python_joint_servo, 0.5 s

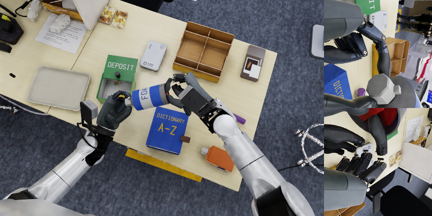R joints -49 -2 66 -54 -23 8 -21, 422 48 233, -40 87 -29, 84 47 27, 6, tips 21 91 49, 6 130 125, -22 86 78, -43 102 81, -63 119 75. L joints -1 1 -20 -77 26 -1 -34, 376 150 197, 38 -84 39, -92 -37 10, 26, tips 21 -59 62, 14 -134 136, -18 -102 59, -38 -117 64, -56 -130 67. Camera 195 -10 851, 28 9 -96, 29 -96 0
right.servo_j([-0.852, -0.044, 1.147, -0.939, -0.403, 0.138, -0.375])
right.gripper.move(0.006)
right.move_thumb(0.021, 0.091, 0.049)
right.move_index(0.006, 0.130, 0.125)
right.move_middle(-0.022, 0.086, 0.078)
right.move_ring(-0.043, 0.102, 0.081)
right.move_little(-0.063, 0.119, 0.075)
left.servo_j([-0.019, 0.014, -0.354, -1.338, 0.455, -0.024, -0.595])
left.gripper.move(0.026)
left.move_thumb(0.021, -0.059, 0.062)
left.move_index(0.014, -0.134, 0.136)
left.move_middle(-0.018, -0.102, 0.059)
left.move_ring(-0.038, -0.117, 0.064)
left.move_little(-0.056, -0.130, 0.067)

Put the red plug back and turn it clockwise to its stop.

right.servo_j([-0.863, -0.042, 1.153, -0.906, -0.381, 0.144, -0.446])
right.gripper.move(0.008)
right.move_thumb(0.022, 0.091, 0.049)
left.servo_j([-0.019, 0.014, -0.354, -1.338, 0.454, -0.025, -0.595])
left.gripper.move(0.000)
left.move_index(0.014, -0.133, 0.135)
